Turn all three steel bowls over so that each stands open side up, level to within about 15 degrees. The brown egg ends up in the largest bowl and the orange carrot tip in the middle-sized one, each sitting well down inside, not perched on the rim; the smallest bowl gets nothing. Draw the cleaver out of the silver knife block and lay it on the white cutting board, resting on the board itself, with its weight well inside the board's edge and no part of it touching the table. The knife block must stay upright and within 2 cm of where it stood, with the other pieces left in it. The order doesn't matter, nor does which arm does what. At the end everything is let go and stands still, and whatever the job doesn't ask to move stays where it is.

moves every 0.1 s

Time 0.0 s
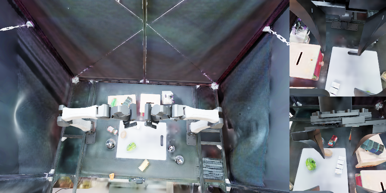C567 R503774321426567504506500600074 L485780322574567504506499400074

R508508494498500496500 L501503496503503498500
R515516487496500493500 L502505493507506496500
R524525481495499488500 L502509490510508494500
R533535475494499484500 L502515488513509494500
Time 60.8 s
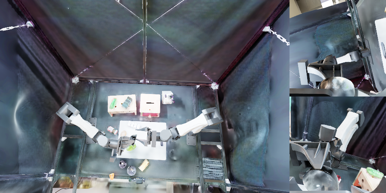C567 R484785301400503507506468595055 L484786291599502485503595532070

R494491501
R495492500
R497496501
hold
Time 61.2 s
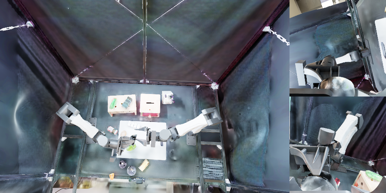C567 R483783301400502507507468594055 L485786291599502485503595532070

hold
hold
hold
hold
R500499500500500500460
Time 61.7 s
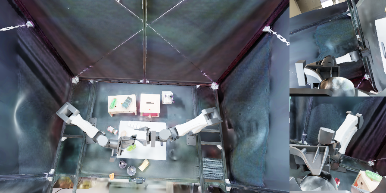C567 R482783301400502507507467594048 L485786291599502485503595532070

R500500500500500500460
R500500500500500500460
R501500500500500500480
R501499501499501500493 L500501497
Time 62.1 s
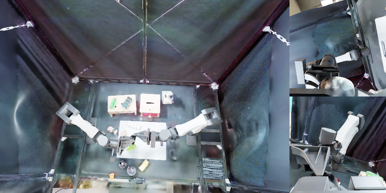C567 R482783300400502506505466594006 L485786292599502486503595532070

R501500501499501500494 L500502497
R501500501499501500494 L500501497
L500501498
L500501498
L500501498
L500501498
L500501498
hold
hold
L500501500500500501514
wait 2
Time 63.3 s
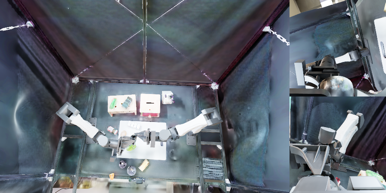C567 R482784301400503508506467594005 L485786291599503485502594533074

R500498500500500501495 L500499501
R508497498500499501495 L487497504
R516496497500499502495 L474496505
R521498497499497497495 L467498506498500501500
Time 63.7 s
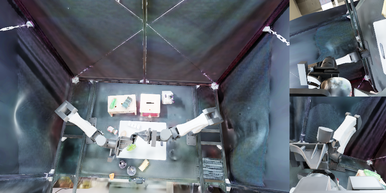C567 R485781301400500509508469595004 L480785290598503482503594533074

R524505494499495492496 L467502509498499504500
R524518490497492483496 L476506510497499510500
R524529485496490476496 L482511507497501515500
R523535479495488471496 L487517501496502521500
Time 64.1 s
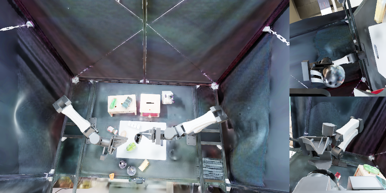C567 R491780301401510507504474596004 L472785292597509479498595531074

R523536474494487470496 L488517494495504524500
R524540470493487469496 L489519486493505526500
R526544468493488469496 L488523483493505528500
R526546467493489468496 L489527479494503529494
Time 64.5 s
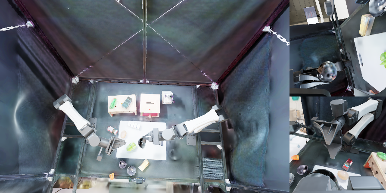C567 R496786294405532497491483598004 L469789287591532472476593527072

R525548467493489468496 L489528475494502529494
R525549466493490467496 L488528472494500528495
R526548466492491468496 L488526471494499528500
R528544464492492468496 L487523469494497527500
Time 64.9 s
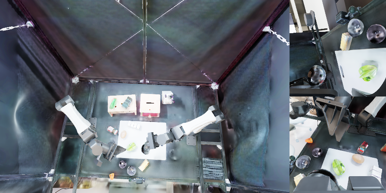C567 R501796286417555488482494598004 L466798278576557469450582528064

R529541464492492468496 L487521467494496526500
R530539464493493468496 L484520464495495526500
R531537465493494468496 L483520463496494526500
R533537466494495468496 L480518462497492526495
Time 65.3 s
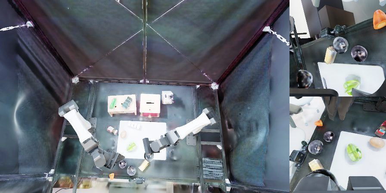C567 R505805276435573481479506598004 L461804266558576471429565526064

R534536467495496468496 L479517463498491525495
R534534468495498468496 L477517464499490525500
R534533470496499468496 L476518465501489525500
R534532472496501468496 L475518466502488524500
